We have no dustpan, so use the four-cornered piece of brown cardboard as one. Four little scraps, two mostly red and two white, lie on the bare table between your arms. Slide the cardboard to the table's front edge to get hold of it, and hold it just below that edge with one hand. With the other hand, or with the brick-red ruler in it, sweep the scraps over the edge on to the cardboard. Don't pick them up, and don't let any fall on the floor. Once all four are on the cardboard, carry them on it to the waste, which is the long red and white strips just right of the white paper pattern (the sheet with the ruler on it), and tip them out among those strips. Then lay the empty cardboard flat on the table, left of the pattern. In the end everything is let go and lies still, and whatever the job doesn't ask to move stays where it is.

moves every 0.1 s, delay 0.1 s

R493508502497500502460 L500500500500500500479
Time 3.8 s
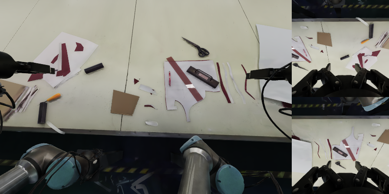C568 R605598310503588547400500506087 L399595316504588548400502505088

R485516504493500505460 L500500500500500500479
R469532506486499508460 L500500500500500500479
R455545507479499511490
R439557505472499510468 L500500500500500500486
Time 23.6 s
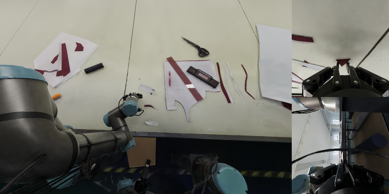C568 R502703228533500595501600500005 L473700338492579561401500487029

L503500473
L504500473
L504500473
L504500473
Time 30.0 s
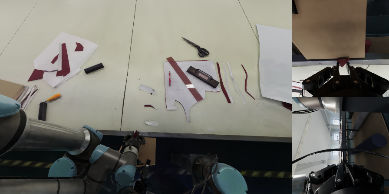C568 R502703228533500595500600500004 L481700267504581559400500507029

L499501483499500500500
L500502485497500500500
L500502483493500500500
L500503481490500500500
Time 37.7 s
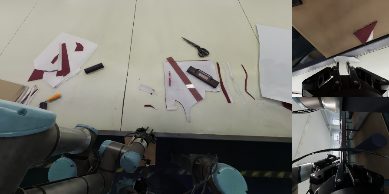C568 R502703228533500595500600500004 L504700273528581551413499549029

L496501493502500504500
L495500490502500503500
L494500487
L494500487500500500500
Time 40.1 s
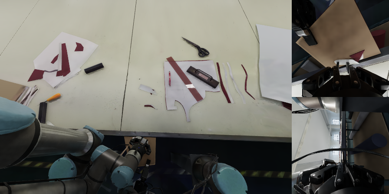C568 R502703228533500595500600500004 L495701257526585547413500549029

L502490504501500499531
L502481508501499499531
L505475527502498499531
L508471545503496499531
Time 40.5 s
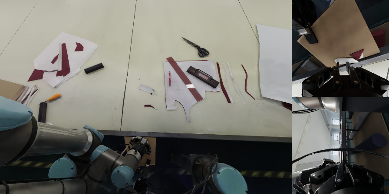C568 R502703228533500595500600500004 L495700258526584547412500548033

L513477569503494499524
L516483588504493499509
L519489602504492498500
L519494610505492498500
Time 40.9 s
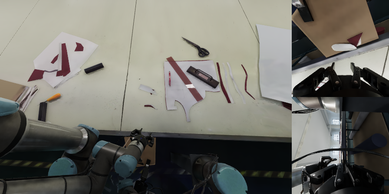C568 R502703228533500595500600500004 L499694272525583550410500544061

L519497614505492498500
L519499616505492498500
L517506606504493499500
L515513596504494499500
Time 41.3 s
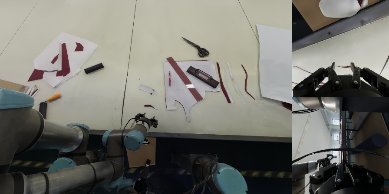C568 R502703228533500595500600500004 L504692298522581554407500538061

L511517574503495499500
L508518556502496499500
L505515535
L502510521
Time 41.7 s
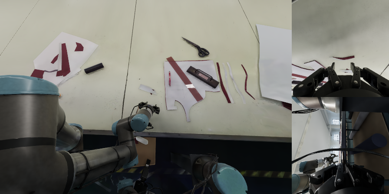C568 R502703228533500595500600500004 L508695318521579557406500533061

L501506510
L500504505
L500502502
hold
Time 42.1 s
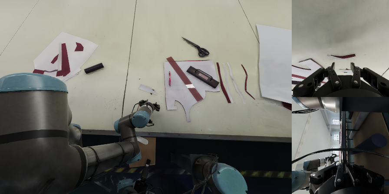C568 R502703228533500595500600500004 L508697322520579558405501532061

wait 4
L500503497500501501500
L499506495
L499508494500502500500
L499509494
L499508495
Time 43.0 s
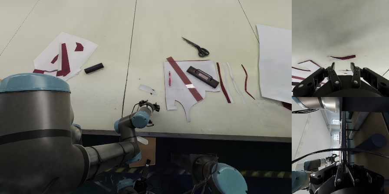C568 R502703228533500595500600500004 L508699321520579558406500533061

L499508496
L499506496
L498504495
L499502496
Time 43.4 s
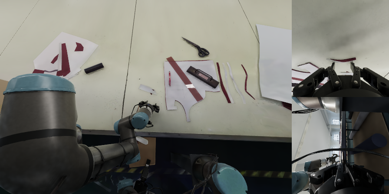C568 R502703228533500595500600500004 L508700320521579558406500534061

L499501497
L499500498
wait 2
L499500496
L498500493
L498500490500502500500
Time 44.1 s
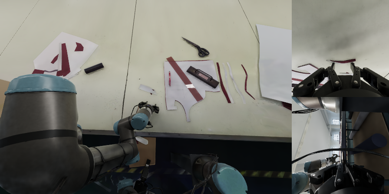C568 R502703228533500595500600500004 L507701319521579558406500534061

L497500489500503500500
L497500488500507500500
L496500486500510500500
L495500484500513500500
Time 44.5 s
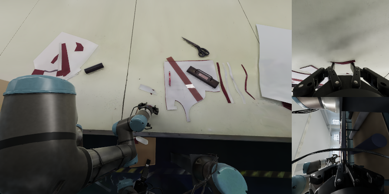C568 R502703228533500595500600500004 L507701317523579557407500536061

L494500481500516500500
L493500480500517501500
L492500480500518501500
L492500480500516501500
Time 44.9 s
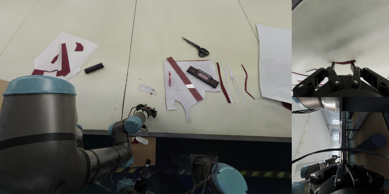C568 R502703228533500595500600500004 L505701313529579554412500547061

L491500481500514500500
L489500481500510500500
L488500481500506500500
L487500480500504500500
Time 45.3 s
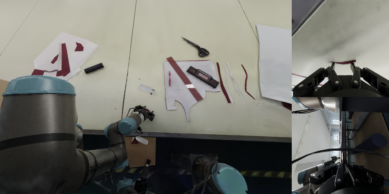C568 R502703228533500595500600500004 L503701308535579550418500557061

L486500480
L485500480
L485500479499500501500
L485500479
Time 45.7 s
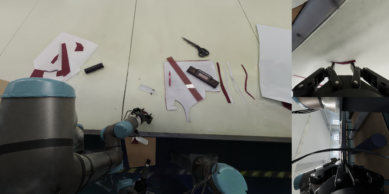C568 R502703228533500595500600500004 L500701303536579549419500559061

L485500479
L485500480
L485500480
L485500480
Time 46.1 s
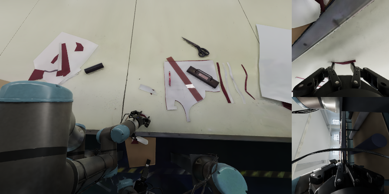C568 R502703228533500595500600500004 L496701298536580549419500559061

L485500480
L486500481
L487500482499498500500
L488500484499495500500
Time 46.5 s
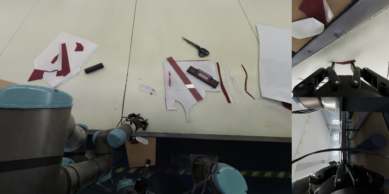C568 R502703228533500595500600500004 L492701293536580549419500559061

L489500485499491500500
L488500485500487500500
L488500484500484501500
L487500482500481501500
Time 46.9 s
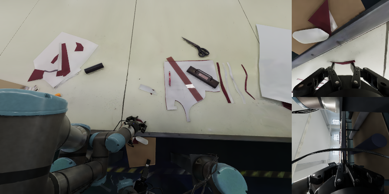C568 R502703228533500595500600500004 L489701290532580551416500554061

L487500481500479501500
L487500479500478500500
L488500478499477500500
L489500478499477500500
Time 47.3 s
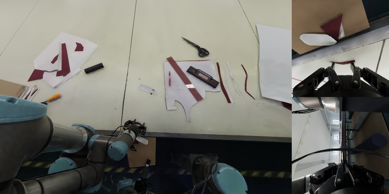C568 R502703228533500595500600500004 L486701285523580555408500538061

L490500478499478500500
L492500479500480500500
L493500480500481500500
L500500500500500500500
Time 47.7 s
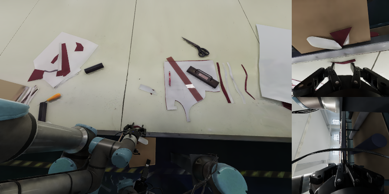C568 R502703228533500595500600500004 L484701281515581557403500525061

hold
L501500502
L501500502
L500500502
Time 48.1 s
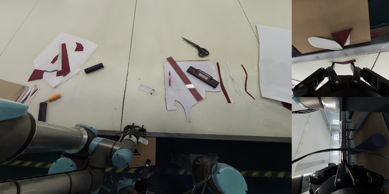C568 R502703228533500595500600500004 L484701281514581557403500524061

hold
hold
hold
hold
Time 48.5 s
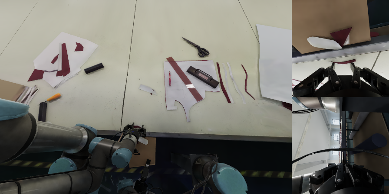C568 R502703228533500595500600500004 L484701281515581557403500525061

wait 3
L500499498500499500500
L500499497
L500499497
L501499497
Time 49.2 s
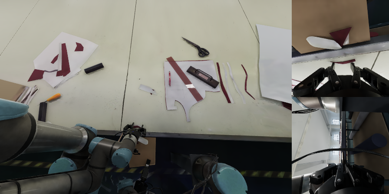C568 R502703228533500595500600500004 L484701281514581557403500524061

L501500498
L501500499
hold
hold
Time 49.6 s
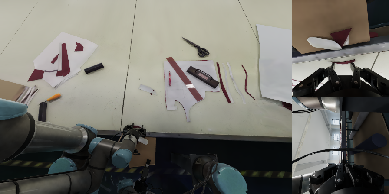C568 R502703228533500595500600500004 L484701281514581557403500524061

hold
L500500497500496500500
L499500494500493500500
L497500491500490500500
L497500489500488500500
L496500488500488500500
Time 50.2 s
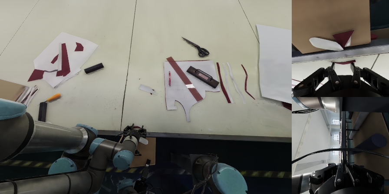C568 R502703228533500595500600500004 L484701279512581558402500519061

L496500487500487500500
L497500485500490500500
L497500484500493500500
L498500484500496501500
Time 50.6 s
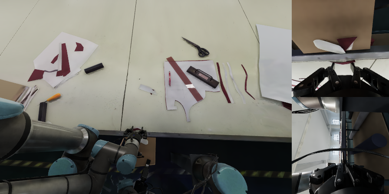C568 R502703228533500595500600500004 L483701276506581559400501510061

L498500484
L498500487
L499501490
L499501492
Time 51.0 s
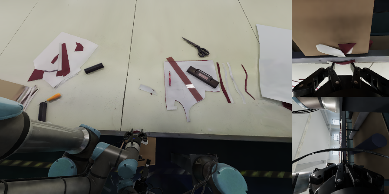C568 R502703228533500595500600500004 L483701272504581559400500507061

L499501493
L499501491
L499501489
L498501486
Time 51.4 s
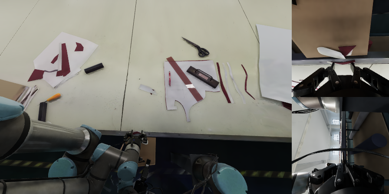C568 R502703228533500595500600500004 L483701270504581559400500507061

L498500484
L498500483
L497500483
L498502484499500500500
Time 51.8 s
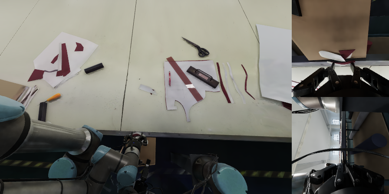C568 R502703228533500595500600500004 L483701267504581559400500507061

L498503485497500500500
L498504486495500500500
L498504486493500501500
L498503490494500500500
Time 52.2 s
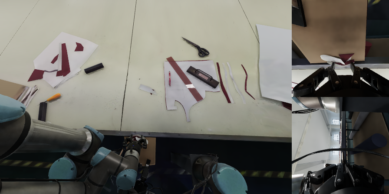C568 R502703228533500595500600500004 L482702263504582557400500507061

L498502493496500501500
L499501497
hold
hold
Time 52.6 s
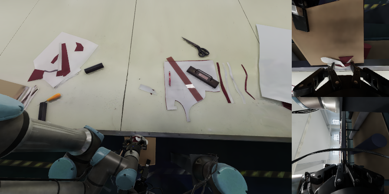C568 R502703228533500595500600500005 L482702261504584554400500507061

hold
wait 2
L500492505500502500507
L502483509501503499507
L506475525501505499507
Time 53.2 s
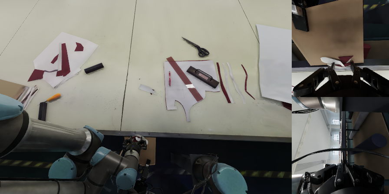C568 R502703228533500595500600500005 L482702261503584553400499507061

L510469539502507499507
L515474562502509499500
L520481581502510499500
L523488596503511499500
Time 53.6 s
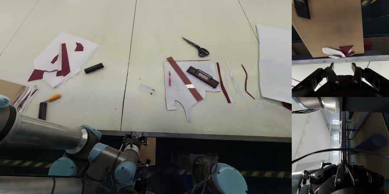C568 R502703228533500595500600500005 L484696269507584554401500513067

L524493606503511499500
L524495611504512499500
L524497614504512499500
L524498615504512499500
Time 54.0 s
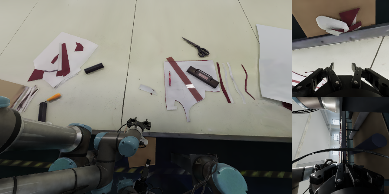C568 R502703228533500595500600500005 L491693293513583554402500522067

L524498615504512499500
L524498615504512499500
L524498615504512499500
L524501612504512499500
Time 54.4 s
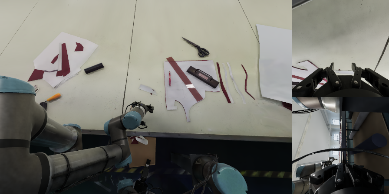C568 R502703228533500595500600500005 L498693320519582555405500532067

L524503610504512499500
L521509599503510499500
L519515589503509499500
L514516569502507499500
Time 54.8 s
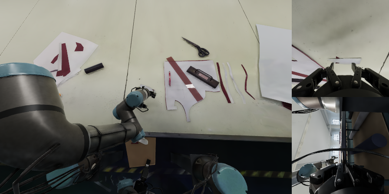C568 R502703228533500595500600500005 L504694346524580555409500541067

L511515552501505499500
L507511533501503500500
L504507519
L503504510
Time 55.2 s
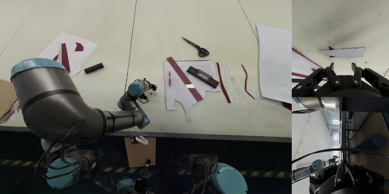C568 R502703228533500595500600500005 L507697360527579555411500545067

L502502505
L501501502
hold
hold
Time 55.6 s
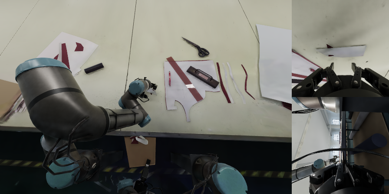C568 R502703228533500595500600500005 L507698362527579555411500545067

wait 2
R500501501 L500503496500501500500
L500506492
R499501501500501500495 L500508490500502500500
R499502501 L501509489
R499502501 L500508492
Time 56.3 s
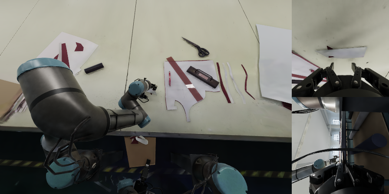C568 R502703229533500595500600500005 L507699361528579555411500546067

R499502501 L500507494
L499505495
L499504495
L497503492
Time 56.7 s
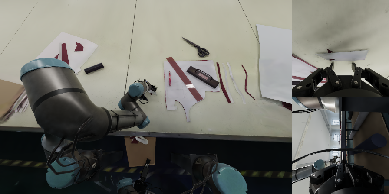C568 R501703229533500594500600500005 L507700359529579555412500547067

L496502490
L493501487500498500500
L491499484500495500500
L489499481500492500500
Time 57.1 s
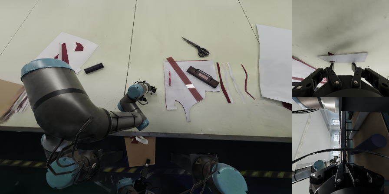C568 R501704229534500594500600500005 L506701357528579555411500546067

L487499479500490500500
L486499475500488500500
L484499471500486500500
L482499463500482500500
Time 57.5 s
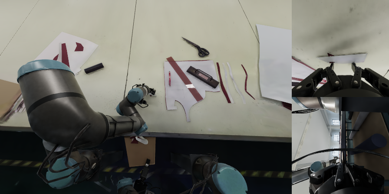C568 R501704229534500594501600500005 L503701352524579557408500539067

L480499456500479500500
L481499449500480500500
L482499444500482500500
L484499440500488500500
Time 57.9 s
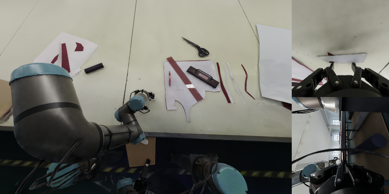C568 R501704229533500594501600500005 L499701343515579560403500524068

L486499437500493500500
L488499435500496500500
L489499433
L489499433
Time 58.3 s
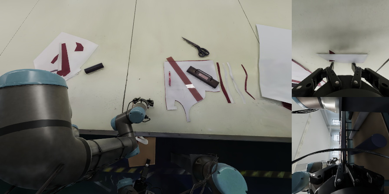C568 R501704229533500594501600500005 L495701328510579560401500516068

L489499433
L489499433
L489499433499500500500
L489499433498500500500
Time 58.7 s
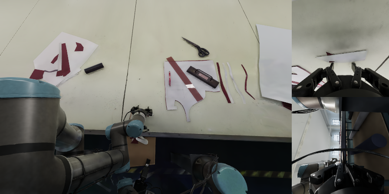C568 R501704229533500594501600500005 L493701311509579560401500516068

L489500433
L490500436497500500500
L490500440
L491500450
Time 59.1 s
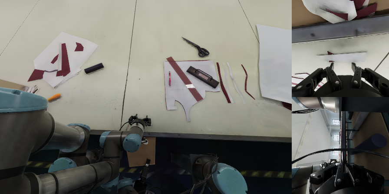C568 R501704229533500594500600500005 L490701295509580559401500516068

L493500458
L493500465498500500500
L494500469498499500500
L494500472498497500500
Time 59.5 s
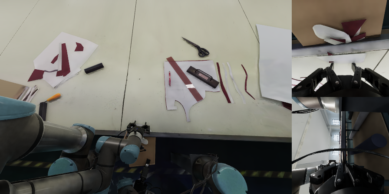C568 R501704229533500594500600500005 L488701284509581558401500516068

L494500474499494500500
L495500476499495500500
L496500478500496500500
L498500480
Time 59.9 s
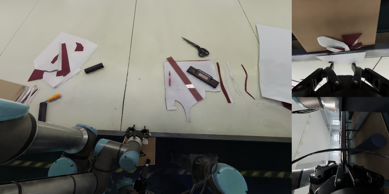C568 R501704229533500594500600500005 L487701278507582557401500512068

L499500482
L499500486
L498500489500500501500
L498500491
